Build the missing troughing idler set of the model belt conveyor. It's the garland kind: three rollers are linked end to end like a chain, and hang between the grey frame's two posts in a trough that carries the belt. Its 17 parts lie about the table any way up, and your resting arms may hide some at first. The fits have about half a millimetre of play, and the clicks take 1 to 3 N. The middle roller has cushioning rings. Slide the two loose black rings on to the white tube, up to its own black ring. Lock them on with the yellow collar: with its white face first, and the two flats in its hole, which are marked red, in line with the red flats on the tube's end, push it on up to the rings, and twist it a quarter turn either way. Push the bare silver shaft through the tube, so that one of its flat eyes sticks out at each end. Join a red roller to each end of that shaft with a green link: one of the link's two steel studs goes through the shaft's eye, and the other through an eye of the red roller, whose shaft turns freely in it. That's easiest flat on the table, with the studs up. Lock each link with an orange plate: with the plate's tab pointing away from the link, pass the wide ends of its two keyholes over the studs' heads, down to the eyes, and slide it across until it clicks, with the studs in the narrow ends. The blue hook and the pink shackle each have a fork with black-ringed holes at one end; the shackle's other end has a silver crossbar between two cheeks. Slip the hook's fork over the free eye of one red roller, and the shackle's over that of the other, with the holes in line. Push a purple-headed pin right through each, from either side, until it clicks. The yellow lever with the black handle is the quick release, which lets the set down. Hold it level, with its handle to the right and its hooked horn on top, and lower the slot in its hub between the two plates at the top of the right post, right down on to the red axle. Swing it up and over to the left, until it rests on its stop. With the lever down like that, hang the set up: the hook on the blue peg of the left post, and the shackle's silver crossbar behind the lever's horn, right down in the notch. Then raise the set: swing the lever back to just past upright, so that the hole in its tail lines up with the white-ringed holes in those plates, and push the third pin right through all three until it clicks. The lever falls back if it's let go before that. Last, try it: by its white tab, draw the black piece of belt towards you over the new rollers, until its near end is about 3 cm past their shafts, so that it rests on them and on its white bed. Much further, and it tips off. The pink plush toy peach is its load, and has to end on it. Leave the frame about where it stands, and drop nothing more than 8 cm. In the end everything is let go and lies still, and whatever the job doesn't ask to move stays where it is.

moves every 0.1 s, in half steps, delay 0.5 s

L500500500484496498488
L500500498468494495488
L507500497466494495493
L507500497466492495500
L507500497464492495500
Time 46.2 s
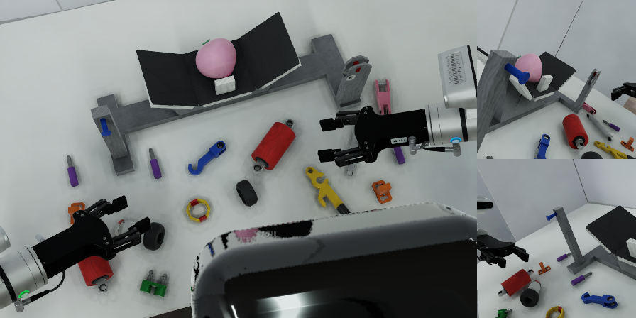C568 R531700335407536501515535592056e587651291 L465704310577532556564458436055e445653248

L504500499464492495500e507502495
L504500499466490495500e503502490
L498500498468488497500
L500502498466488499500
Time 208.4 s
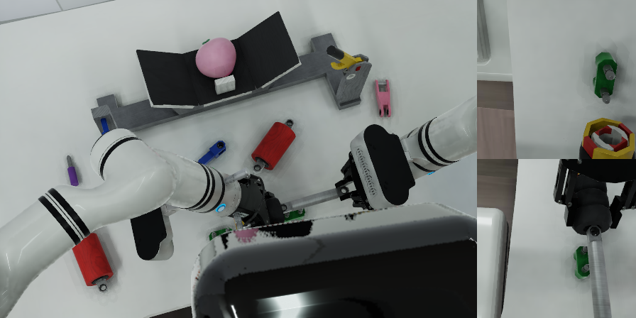C568 R540717322461592502473486595014e615610310 L514717314550586510473505596042e435640269

R467494489 L510494500
R465494489 L514492502
R461492490499498506490 L516490504
R457490488499498506490 L519488505
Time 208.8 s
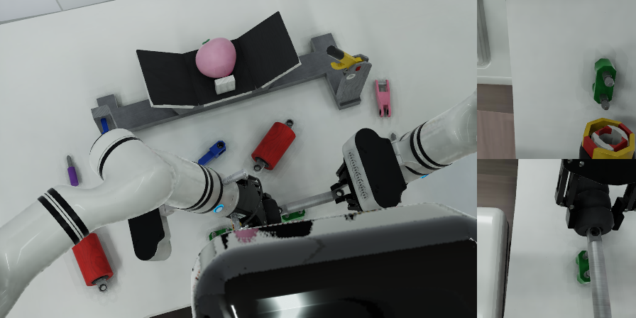C568 R538718321462593502472486595014e614613310 L512718314548587510473505596042e434640269

R455488487499498508490 L521486505503500494490
R451486487499498508490 L525484506503500492490
R447486486499498510490 L527482508503500492490
R500500500500500500490 L531482507503500490490
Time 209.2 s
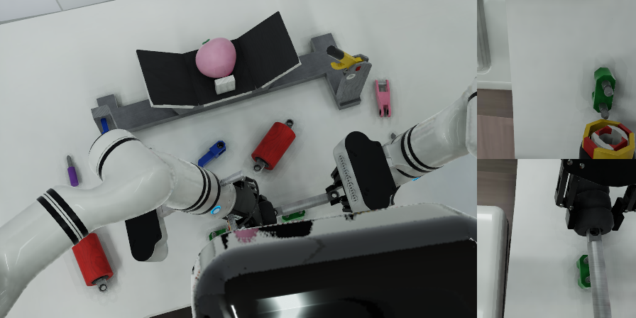C568 R537719320464593503473487595014e612615310 L511719313547588509473505596042e434640269

R500500500 L535480509503500490490
R492498497 L533480507503500490490
R485496494 L523484506503500492490
R483494493 L521486505503500492490
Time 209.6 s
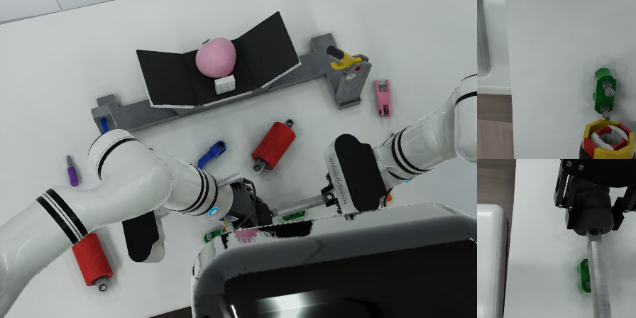C568 R535719320466594503472487595014e611617311 L509720312545589508472506596042e434640269

R483494493 L521486505503500492490
R479494493 L521486507503500494490
R477494492 L521486507503500494490
R475494492 L521486505503502494490
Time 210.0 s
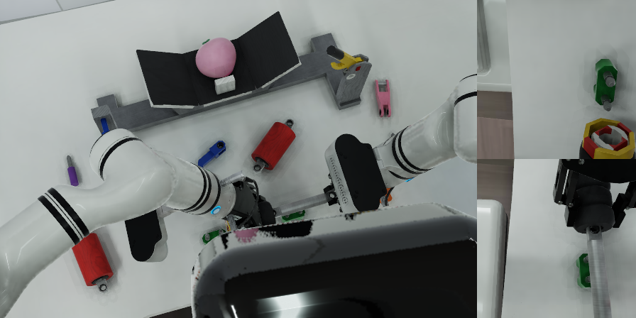C568 R537720321467594504473487595014e611617311 L511719313547588509472505596042e434640269

R487498494 L508494501
R486498496 L506496503
R486496496 L508494503
R486496496 L510494503
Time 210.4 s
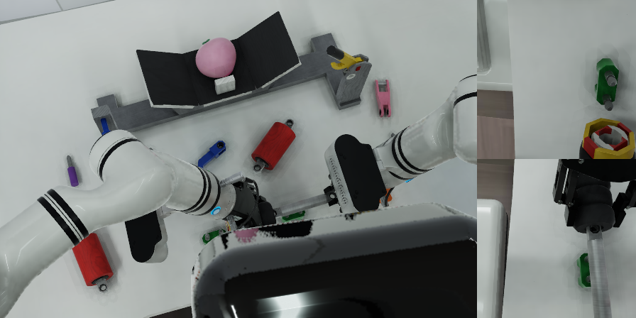C568 R534719320465594503473487595014e610617311 L513718313548587510472505596042e434640269

R484496496 L510494503
R482496495 L510494503
R483496493 L510492503
R483496493 L510492503
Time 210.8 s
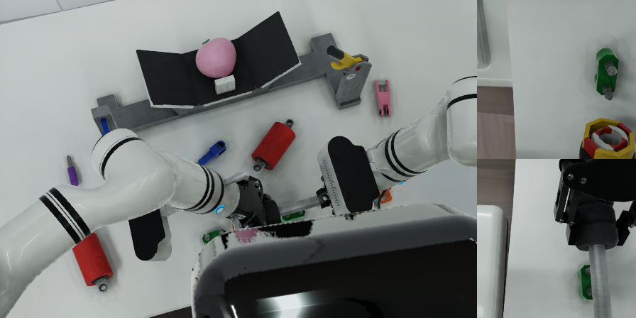C568 R533720320466594503473487595014e609618312 L513718313548587509473505596042e435640269

R482496495 L512492504
R481494495 L512492504
R481494493 L514492504
R481494493 L514490504
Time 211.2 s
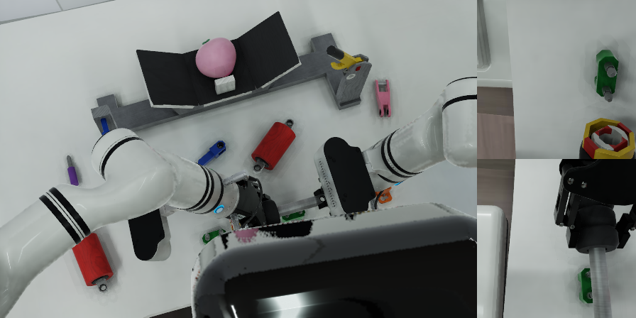C568 R532720319466594503473487595014e608619312 L512718313548587509473505596042e435640269

R479496493 L514490504
R479496493 L514490504
R479494495 L516490504
R479494495 L516490504501500494490
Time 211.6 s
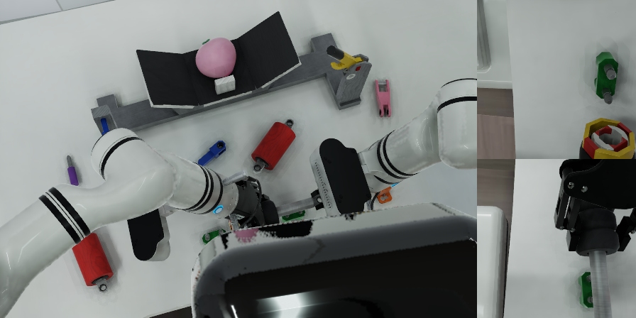C568 R531720319466594503473487595014e607619312 L512719313547588509473505596042e435640269

R479494493 L518490505501500494490
R477494492 L517488507503498494490
R477494492 L517488507503498494490
R477494492 L519488505503500494490
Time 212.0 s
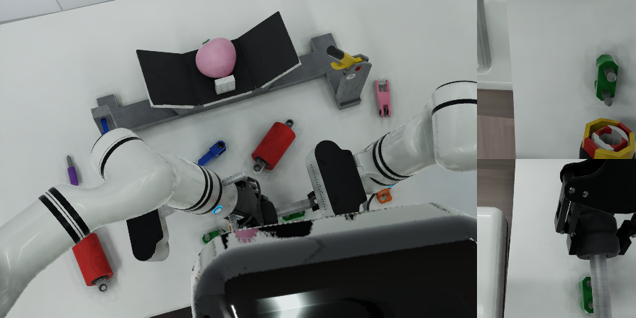C568 R530720319466594503473487595014e606620313 L512719313547588509473505596042e435640269

R477492492 L519488505503500494490
R475492492 L519488505503500494490
R475492492 L519488505503500494490
R475492492 L519486505503500492490
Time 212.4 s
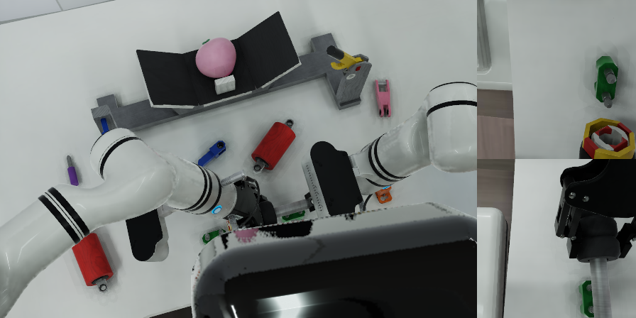C568 R529720318467594504473487595014e605621313 L511719313547588509472505596042e434640269

R475492492 L519486505503502492490
R475492492 L521486507501500494490
R473492492 L521486507501498494490
R473492492 L521486505503500492490
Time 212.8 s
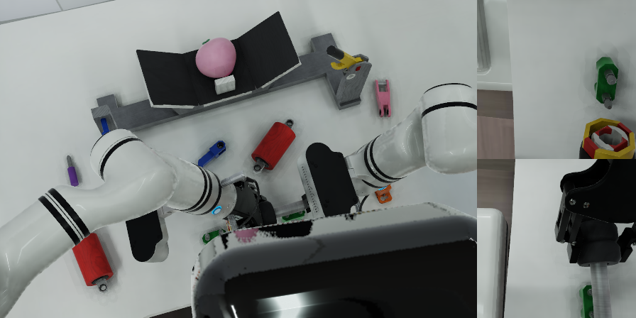C568 R528720318467594504473487595014e604621313 L511719313547588509472505596042e434640269

R473494492 L521486505503500492490
R473492492 L523486508503500492490
R473492492 L523486508503500492490
R475492492 L523484508503500492490
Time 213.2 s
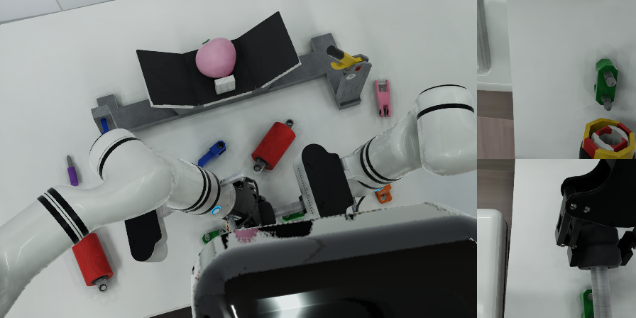C568 R526720318467594504473487595014e603622314 L511719313546588509472505596042e434640269

R473492492 L523484506503500492490
R473492492 L523484506503500492490
R473492492 L525484506503500492490
R475492492 L525484508503500492490
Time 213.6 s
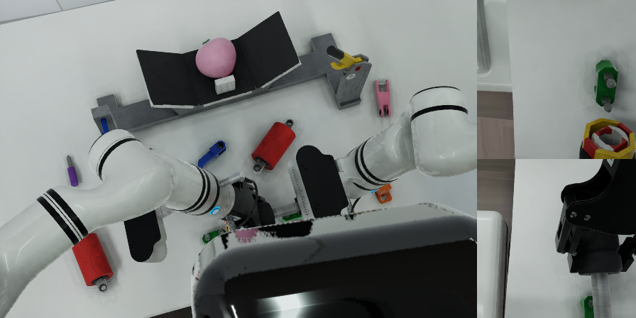C568 R525720317467594504473487595014e602623314 L511719313547588509472505596042e434640269

R475492492 L523486508503500494490
R477492492 L523486506503500494490
R479494493 L521486505503502494490
R483496493 L519488505501502494490
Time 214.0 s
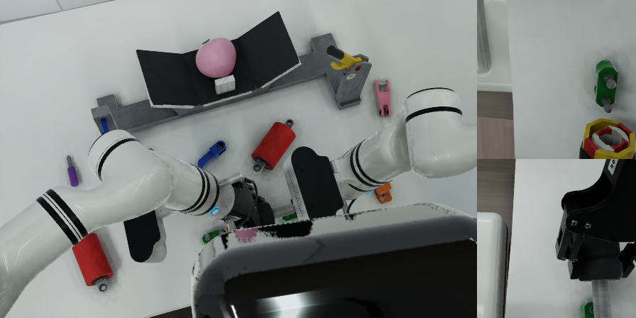C568 R523720317467594503473487595014e600623314 L511719313547588509472505596042e434640269

R483496493 L519488505501500494490
R481496493 L520488503503500494490
R481496493 L520488503503500494490
R483496493 L520488503503500494490
